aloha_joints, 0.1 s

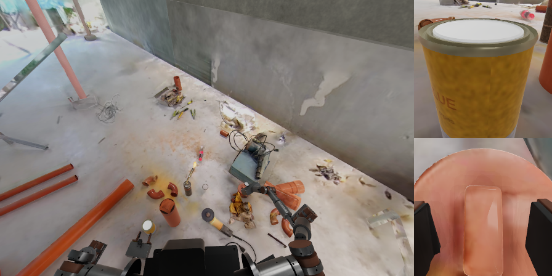R joints -65 53 59 -52 66 37 -30, 625 -419 107, 48 25 -84, 47 -88 1, 44. L joints -92 -65 5 65 82 -90 38, 284 392 110, 98 -17 -10, -17 -99 1, 72. Camera -47 -55 1486, 69 -2 -73, -4 -100 0
[-1.606, -1.134, 0.093, 1.138, 1.423, -1.573, 0.655, 1.00, -1.138, 0.934, 1.029, -0.915, 1.147, 0.643, -0.515, 0.61]

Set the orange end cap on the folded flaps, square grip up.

[-1.605, -1.134, 0.093, 1.138, 1.423, -1.573, 0.655, 1.00, -1.143, 0.937, 1.033, -0.910, 1.155, 0.632, -0.525, 0.61]
